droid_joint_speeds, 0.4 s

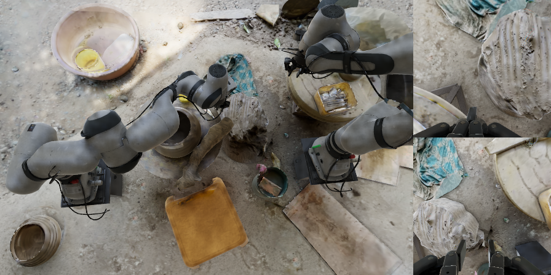R joints 33 -26 -6 -156 -3 130 47, 330 -442 529, 0 0 -100, -30 -95 0, 35. L joints 79 -67 -130 -73 -53 118 -26, 276 -86 347, 2 -3 -100, -34 -94 2, 0. Camera -230 -1 1448, 30 -1 -95, -9 -100 -2

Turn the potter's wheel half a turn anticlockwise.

[0.00, 0.00, 0.00, 0.00, 0.00, 0.00, 0.00, 0.62, 0.10, 0.10, 0.06, -0.30, -0.06, 0.08, 0.37, 1.00]
